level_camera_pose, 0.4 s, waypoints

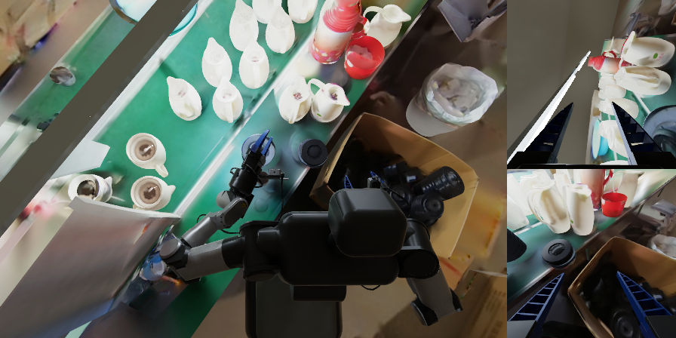R 452 1356 193, -14 57 81, 99 2 16, 102. L 62 1166 314, 47 -2 88, 21 97 -9, 73. Camera 1509, 1 99 16, 100 -1 0
R613839298486557581599502516102 L515792329547498588521597491073

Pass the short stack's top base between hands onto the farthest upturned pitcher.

L508794327534497594507600500074
